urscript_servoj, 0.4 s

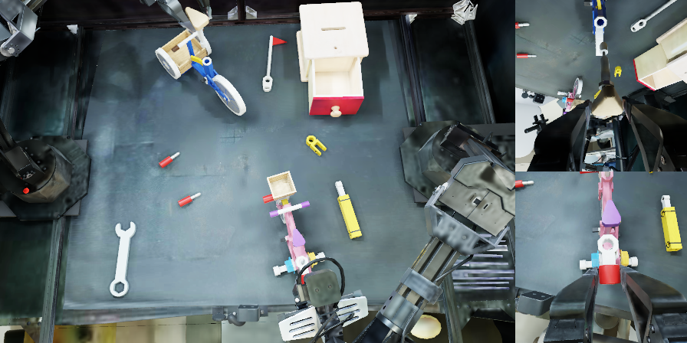R joints 51 36 -23 -36 106 128, -257 -114 132, 70 17 -69, 23 -97 -1, 21. L joints 44 18 -27 -30 97 -94, 225 74 267, -36 -34 -87, 68 -74 1, 33. Camera -290 -27 914, 30 0 -95, -3 -100 -1
servoj([0.8950, 0.6205, -0.4073, -0.6308, 1.8573, 2.2398]) # right
rq_move(165) # right
servoj([0.7751, 0.3181, -0.4716, -0.5164, 1.6974, -1.6328]) # left
rq_move(112) # left

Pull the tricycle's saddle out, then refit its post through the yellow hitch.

servoj([0.9062, 0.6164, -0.3802, -0.6340, 1.8577, 2.2500]) # right
rq_move(255) # right
rq_move(255) # left
